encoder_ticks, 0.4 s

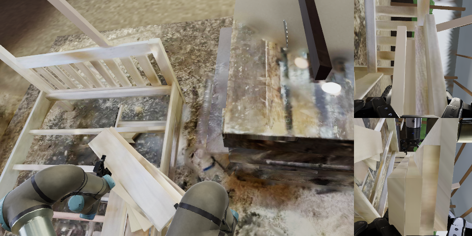R joints 149 -6 100 -96 119 -95, 322 242 -253, 86 51 4, -7 4 100, 74. L joints 121 -3 77 -81 141 -96, 647 617 -246, 94 -33 8, -7 4 100, 74. Camera 13 11 861, 58 13 -80, -10 -97 -23
3741,1976,3182,957,3398,972,74,3429,2009,2920,1132,3651,961,74

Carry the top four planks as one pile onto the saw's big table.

3745,1949,3217,945,3417,973,35,3410,1977,2950,1140,3651,967,34
